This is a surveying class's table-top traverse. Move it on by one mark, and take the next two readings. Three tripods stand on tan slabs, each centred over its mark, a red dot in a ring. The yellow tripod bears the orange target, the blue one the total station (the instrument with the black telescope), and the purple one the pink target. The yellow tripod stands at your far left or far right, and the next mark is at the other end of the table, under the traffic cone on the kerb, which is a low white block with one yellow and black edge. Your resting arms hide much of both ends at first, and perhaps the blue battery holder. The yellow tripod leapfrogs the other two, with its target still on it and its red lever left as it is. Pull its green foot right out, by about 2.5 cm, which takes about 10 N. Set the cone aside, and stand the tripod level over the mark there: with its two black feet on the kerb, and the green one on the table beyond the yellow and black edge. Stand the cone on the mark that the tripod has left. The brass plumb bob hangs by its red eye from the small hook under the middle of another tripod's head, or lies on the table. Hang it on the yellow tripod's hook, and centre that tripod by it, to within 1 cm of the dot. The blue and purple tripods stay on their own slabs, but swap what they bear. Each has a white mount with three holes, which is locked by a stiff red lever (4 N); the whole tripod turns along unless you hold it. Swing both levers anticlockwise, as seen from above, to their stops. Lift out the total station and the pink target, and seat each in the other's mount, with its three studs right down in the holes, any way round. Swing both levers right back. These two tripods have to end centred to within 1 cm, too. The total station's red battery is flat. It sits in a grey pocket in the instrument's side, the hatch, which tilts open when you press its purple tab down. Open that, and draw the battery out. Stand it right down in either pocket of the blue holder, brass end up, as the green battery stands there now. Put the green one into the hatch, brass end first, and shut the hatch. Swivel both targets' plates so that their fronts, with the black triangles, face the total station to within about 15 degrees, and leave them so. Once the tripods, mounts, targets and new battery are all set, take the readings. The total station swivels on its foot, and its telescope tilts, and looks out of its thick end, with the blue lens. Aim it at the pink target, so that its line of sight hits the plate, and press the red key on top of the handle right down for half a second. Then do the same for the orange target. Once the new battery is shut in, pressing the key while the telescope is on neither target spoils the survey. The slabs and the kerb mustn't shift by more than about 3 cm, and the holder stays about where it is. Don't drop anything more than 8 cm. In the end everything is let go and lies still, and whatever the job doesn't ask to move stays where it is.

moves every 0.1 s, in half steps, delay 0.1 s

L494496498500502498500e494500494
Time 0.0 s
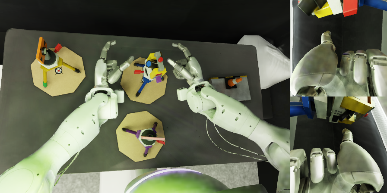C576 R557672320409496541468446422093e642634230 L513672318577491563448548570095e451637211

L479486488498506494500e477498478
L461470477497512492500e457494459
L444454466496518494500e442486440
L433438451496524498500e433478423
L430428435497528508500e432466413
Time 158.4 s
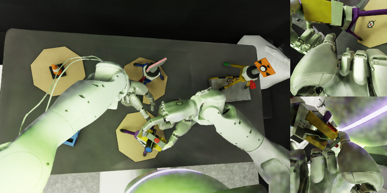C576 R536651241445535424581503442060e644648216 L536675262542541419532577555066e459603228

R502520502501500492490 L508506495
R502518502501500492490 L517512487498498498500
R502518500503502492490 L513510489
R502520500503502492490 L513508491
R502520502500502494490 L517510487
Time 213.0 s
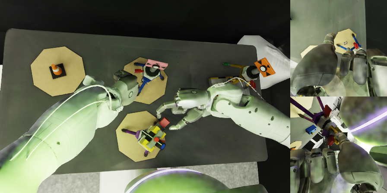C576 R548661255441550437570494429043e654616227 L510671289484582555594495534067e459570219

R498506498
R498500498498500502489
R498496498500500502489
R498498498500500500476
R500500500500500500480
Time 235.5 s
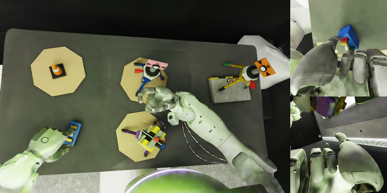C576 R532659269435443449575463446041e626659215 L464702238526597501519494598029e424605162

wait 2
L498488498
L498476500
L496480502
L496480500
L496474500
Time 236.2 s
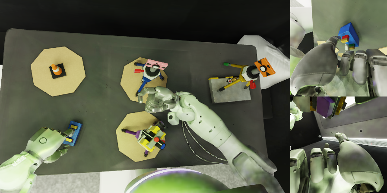C576 R532659269435443449575463446041e626659215 L464698238526597500519494598029e424603160

L496480502
L498492500
hold
hold
hold
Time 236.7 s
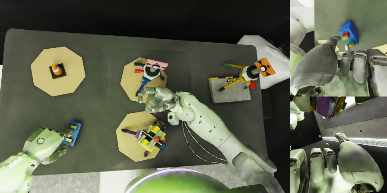C576 R532659269435443449575463446041e626659215 L463695238526597501519494598029e424602158

L500500504e500502504
L499500512500502502500e499502512
L502500522498504504500e499506520
L506500528e498510524
L510498533498502502500e498514526
L512500535e498518526
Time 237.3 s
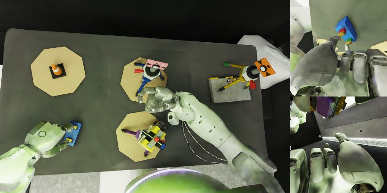C576 R532659269435443449575463446041e626659215 L464695244524597499521496598029e424603162

L512500533498498498500e500520522
L510500529e501520516
L506498523498498498500e501518512
L503500512e502512504
Le500508500
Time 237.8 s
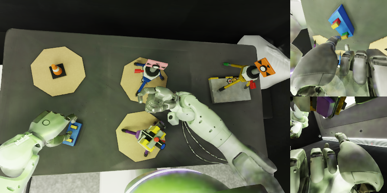C576 R532659269435443449575463446041e626659215 L466694251525597498520497598029e424608166

hold
hold
hold
hold
L502506500
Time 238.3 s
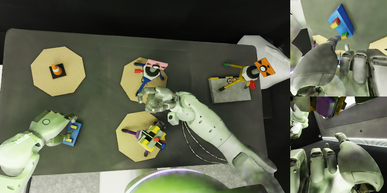C576 R532659269435443449575463446041e626659215 L466695251525597498520497598029e424608167

L502512498
L502512500
L502512500
L502510500
L502508500
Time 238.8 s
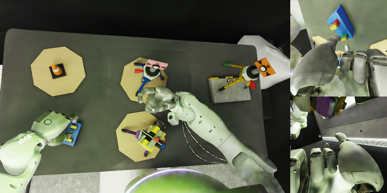C576 R532659269435443449575463446041e626659215 L467697251525597498520497598029e424610168

L502508500
L502508502
L502508502
L500506500
L500506500
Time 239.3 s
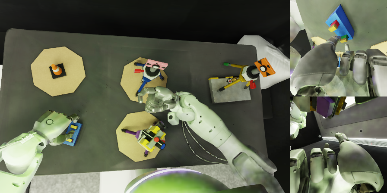C576 R532659269435443449575463446041e626659215 L467699251525597498520497598029e424611168

L502508500
L502508500
L500506500
L500506500
L502506500
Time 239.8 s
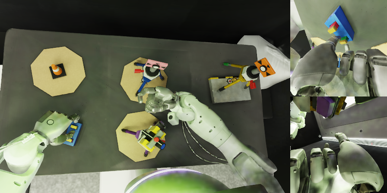C576 R532659269435443449575463446041e626659215 L467701251525597498520497598029e424612169

L504504500500500500489
L504504500500500500489
L502502500500500500476
L500500500502498500481
L500500500500498500492
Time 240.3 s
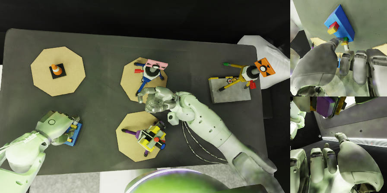C576 R532659269435443449575463446041e626659215 L468702251525597498520497598010e424612169

L500500500500500500492
L500500500500500500492
hold
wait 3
L500488500
L500476500
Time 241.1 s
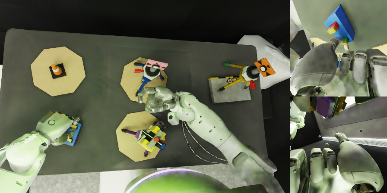C576 R532659269435443449575463446041e626659215 L468701251525597498519497598010e424612169

L498478500
L498478500
L500474500
L500480500
L500480500
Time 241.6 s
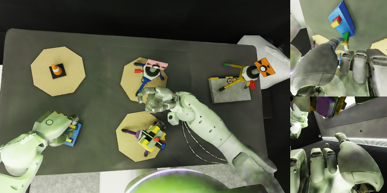C576 R532659269435443449575463446041e626659215 L468695251525597498519497598010e424609167

L500474500
L500478500
L500490500
hold
hold
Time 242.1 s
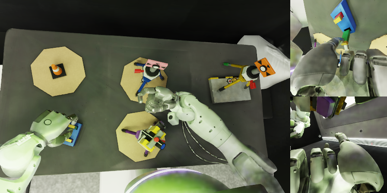C576 R532659269435443449575463446041e626659215 L468691251525597498519497598010e424606165

hold
L496496494
L493490487
L495494492
hold
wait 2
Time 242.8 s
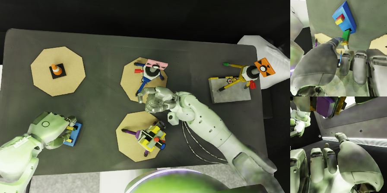C576 R532659269435443449575463446041e626659215 L467690250525597498519497598010e424605164

L516494505506502498493e500502502
L555474518519508493493e500506506
L600448529533516484493e499512510
L636418530544520477493e501516512
L653392519550518469493e501518512
L650376502549518463493e501518510
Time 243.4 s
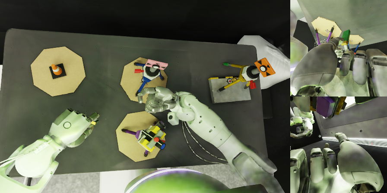C576 R532659269435443449575463446041e626659215 L492675255540589521528466590010e424607166

L629378485543516463493e501518508
L596396479532512468493e502516506
L555436484517506481493e502510504
L519478493507502492493e500504502
L502496498
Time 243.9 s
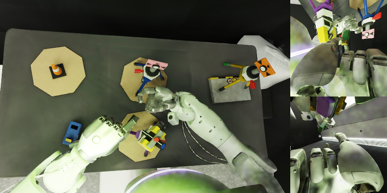C576 R532659269435443449575463446041e626659215 L518650252564566539523435572010e424611168

hold
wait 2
L509498511503502490493e503524510
L524494532510506469493e514574527
L527496544517506453493e530608532
L518500535515502461493e531590520
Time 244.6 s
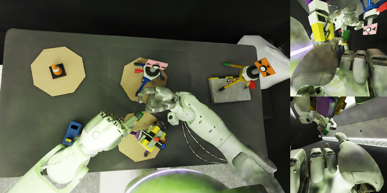C576 R532659269435443449575463446041e626659215 L521649257575552541514427567010e426619171

L507502515505500484493e516540507
hold
hold
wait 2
R492494493498502504500
R485486489497504508500
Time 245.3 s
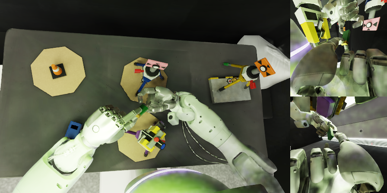C576 R531658269436443449575463446041e626659215 L522649260580541543506423564010e429629173

R487488491498504506500
R487488491498506504500
R483486487498508506500
R487490489498506506500
R494494498498502502489
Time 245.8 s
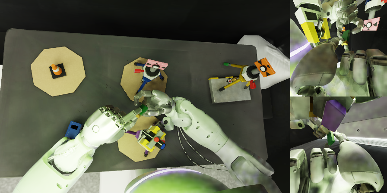C576 R527655266436438454575466443041e626661212 L522649260580542543506423564010e429629173

R500496504500500500489e491510489
R502498502500500500476e491510489
R500502498500500500481
R500500500500500500492
R500500500500500500493
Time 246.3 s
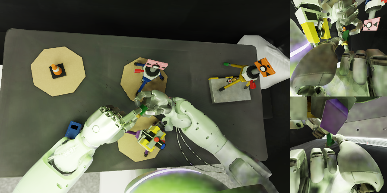C576 R527654266437438454574467442022e624663210 L522649260580542542506423564010e429629173

R500500500500500500493
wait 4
L500500502500500500514
L498502502500500500514
L498502502500500500519
L500500500500500500513
L500500500500500500506
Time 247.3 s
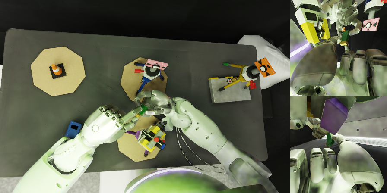C576 R527654266437438454574467442022e624663210 L522650260580541543506423564026e429629173

hold
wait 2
L496498498
L492496495
L492494493
L492494493
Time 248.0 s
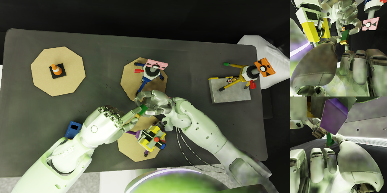C576 R527654266437438454574467442022e624663210 L521649260580541543506423564029e429628172

L492496495
L494498496
L496498498
L496496498
L494496496
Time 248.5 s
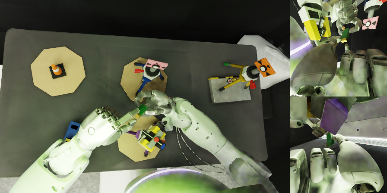C576 R527654266437438454574467442022e624663210 L519648259580541543506423564029e428626171

L494498496
L496498496
L496496498
L494496498
L494496496
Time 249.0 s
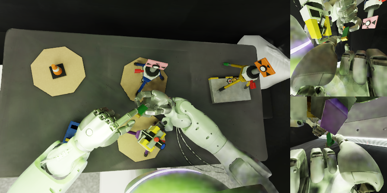C576 R527654266437438454574467442022e624663210 L518647258580541543506423564029e427624171

L494496496
L496498496e501502490
L496498498e501504492
hold
hold
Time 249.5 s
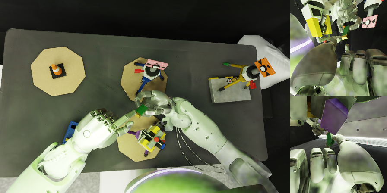C576 R527654266437438454574467442022e625663210 L517646257580541543505423564029e427623169

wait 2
R506500502504502498490e506498502
R524494508519506491490e520490505
R543488515537510485490e535482508
R557484518549512481490e547474509
R565482519556514478490e554468508
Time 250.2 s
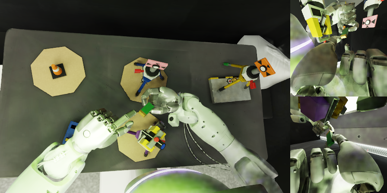C576 R533652267430453446569474433022e630660211 L517646257580541543506423564029e427623169

R567482517556512476490e556464506
R561484514552510478490e550466503
R547488509543508481490e538472501
R530492506525504488490e524482502
R512496503508502495490e508492501
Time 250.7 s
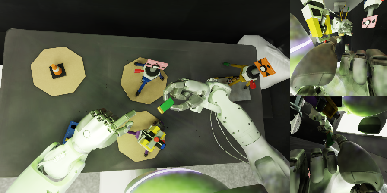C576 R548648270420495441559496420022e642652212 L517646257580541543506423564029e427623169

hold
hold
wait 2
R500504494506496494490e504496502
R504512476520490477490e516482507
R511520463533484460490e530470506
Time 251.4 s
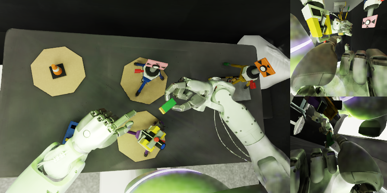C576 R549649269421504439561497421022e644650213 L517646257580541543506423564029e427623169

R519530463539482453490e534464506
R524530472535486456490e530464504
R521522485522492469490e520476501
R508508495509496489490e508490501
hold
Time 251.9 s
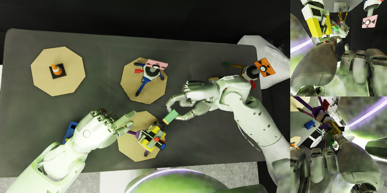C576 R553655262437546437569496428022e650643214 L517646257580541543506423564029e427623169

hold
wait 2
R498502496
R496504494498502502490
R494506496
R494504496
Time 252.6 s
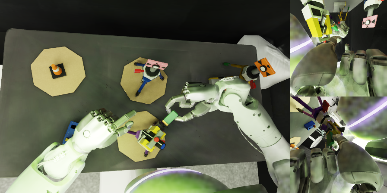C576 R553656261437546438569496427022e651643213 L517646257580541543506423564029e427623169

R494504494
R496504496500502502490
R496502498
R496502496
R496504496
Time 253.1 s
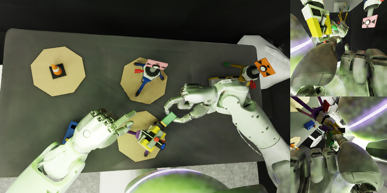C576 R552657260436545438568496427022e651644212 L517646257580541543506423564029e427623169

R496504496
R496504496
R496504496
R494504496
R494504496
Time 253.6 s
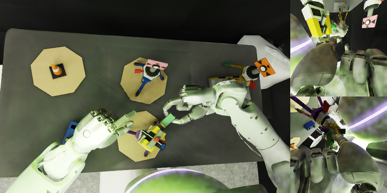C576 R551658258435545438568496427022e651644212 L517646257580541543506423564029e427623169

R496502496
hold
hold
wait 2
R494506494500498498490
R489510489502498498490
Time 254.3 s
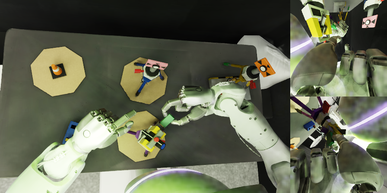C576 R550659257436545438568496427022e650645212 L517646257580541543506423564029e427623169

R489508489
R489508489
R493506491
R498504496500498500515
R502504500500500500515
